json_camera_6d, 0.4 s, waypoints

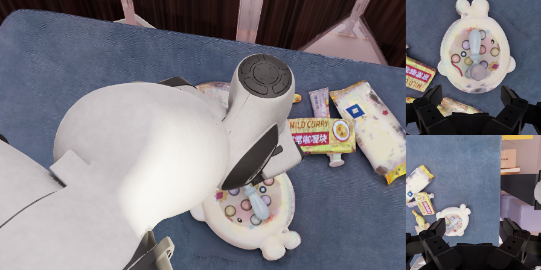R 285 137 555, -3 35 94, -22 91 -35, 85. L 83 43 935, 2 36 93, -88 45 -16, 85. Camera 1068, 0 -36 -93
{"right": {"position": [0.285, 0.137, 0.555], "rotation": [0.974, 0.219, -0.055, -0.224, 0.911, -0.346], "gripper": 0.085}, "left": {"position": [0.083, 0.043, 0.935], "rotation": [0.474, 0.818, -0.325, -0.881, 0.447, -0.158], "gripper": 0.085}}

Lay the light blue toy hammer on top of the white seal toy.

{"right": {"position": [0.285, 0.137, 0.555], "rotation": [0.974, 0.219, -0.055, -0.224, 0.911, -0.346], "gripper": 0.085}, "left": {"position": [0.080, 0.046, 0.933], "rotation": [0.477, 0.817, -0.325, -0.879, 0.444, -0.175], "gripper": 0.085}}
